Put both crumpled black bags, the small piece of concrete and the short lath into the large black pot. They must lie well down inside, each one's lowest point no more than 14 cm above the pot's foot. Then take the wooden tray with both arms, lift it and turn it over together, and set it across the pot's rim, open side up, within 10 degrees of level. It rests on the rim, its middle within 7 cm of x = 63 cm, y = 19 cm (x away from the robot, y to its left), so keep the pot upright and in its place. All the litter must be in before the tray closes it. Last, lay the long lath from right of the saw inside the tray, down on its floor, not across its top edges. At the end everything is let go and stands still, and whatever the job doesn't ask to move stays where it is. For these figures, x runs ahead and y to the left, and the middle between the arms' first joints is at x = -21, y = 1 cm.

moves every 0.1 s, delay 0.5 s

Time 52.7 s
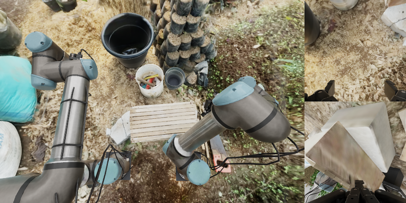C573 R580735295424531442564550442000 L401688336501600510489510401087

L480519388500518499500
L486521388500519498500
L490523388500521498500
L495526388500522498500
L499528388500523498500
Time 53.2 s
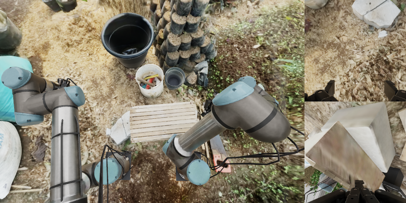C573 R580735295424531442564550442000 L390692303503599510477510403087

L503529389500525498500
L506531389500526498500
L509533390501527498500
L511534391501527498500
L512541394501526498500
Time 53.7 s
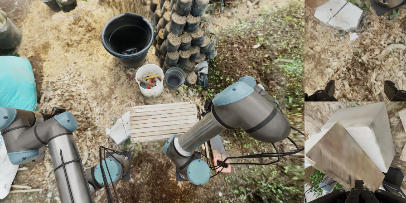C573 R580735295424531442564550442000 L386698273506599509460510409087

L513547397500525498500
L514558406500522499500
L515566414500519499500
L514569430500514499500
L514570444500511499500
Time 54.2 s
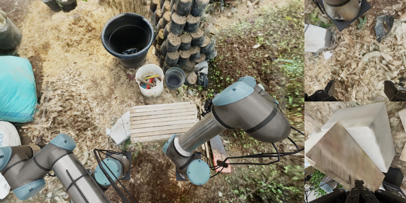C573 R580735295424531442564550442000 L387708236511599506435512425087

L512561460500507499500
L510551473500504500500
L507535483
L504521491
L502511495
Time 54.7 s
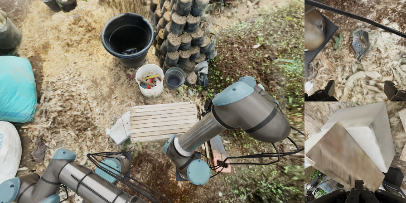C573 R580735295424531442564550442000 L391727211513599504421513439087

L501505498
L500502499
hold
hold
hold
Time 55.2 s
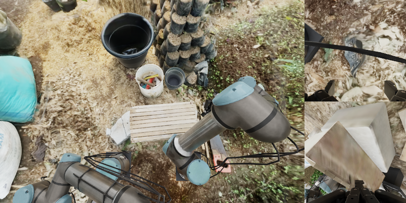C573 R580735295424531442564550442000 L393739204514599504419513442087

hold
L501506500
L503513501
L506527501500499499491
L509538502500499498491
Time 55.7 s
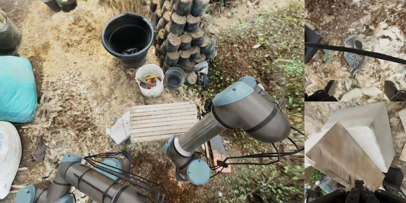C573 R580735295424531442564550442000 L393740204513599504419513442087

L511550503501498498488
L513559504501499498488
L512558503501499499494
L511555503
L509546502
L508538502
L506531502
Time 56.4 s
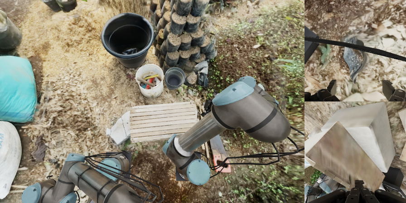C573 R580735295424531442564550442000 L395750204514599504420514441078

L505526502
L504517501500500500460
L502509501500500500460
L501503501500500500460
L501498501
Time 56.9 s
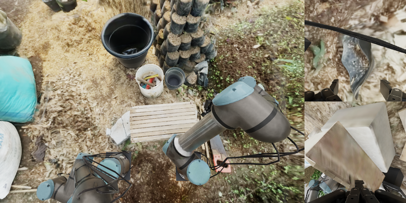C573 R580735295424531442564550442000 L398765205515599504420515441076

L500496501500500500460
L500495500500500499460
L500494500500500500460
L499494501500500500460
L497486500500500500460
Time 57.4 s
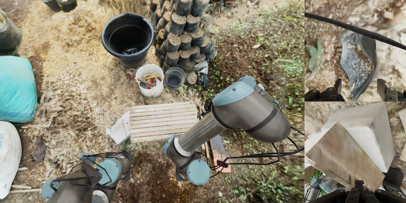C573 R580735295424531442564550442000 L399768205515599504420515441051

L495479500
L492462501
L488448503
L486438505
L485432508
